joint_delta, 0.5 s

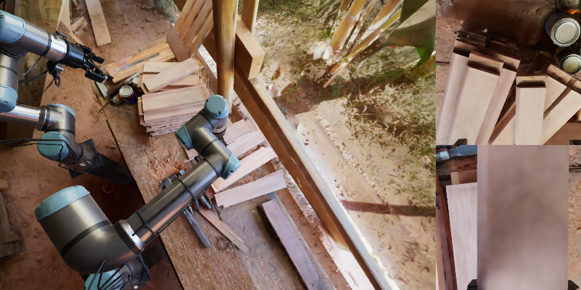R joints 104 -62 73 -101 -90 18, 634 -20 189, -1 0 -100, 9 100 0, 71. L joints 73 -126 113 -103 -82 -16, 375 367 402, 46 1 -89, 0 100 0, 88. Camera 481 -303 1100, 15 27 -95, 87 -50 0

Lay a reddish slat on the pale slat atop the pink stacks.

R648450524527501786489
